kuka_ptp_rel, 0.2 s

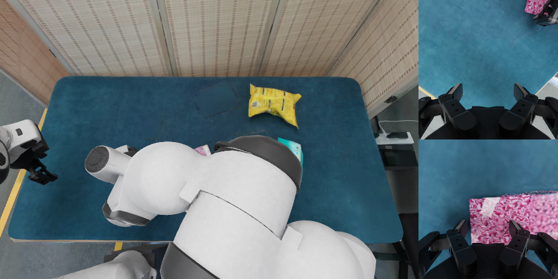R joints 51 31 6 -121 -13 148 3, 306 218 15, 3 -8 -100, 35 -93 8, 68. L joints 13 -18 22 -154 10 137 36, 328 470 192, 0 0 -100, -82 -58 0, 84. Camera 125 -34 867, 38 0 -93, -4 -100 -1

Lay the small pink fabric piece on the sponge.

R: PTP_REL {A1 -0.06, A2 -0.11, A3 0.04, A4 -0.05, A5 0.02, A6 -0.05, A7 -0.05}
R: GRIP(38.2)
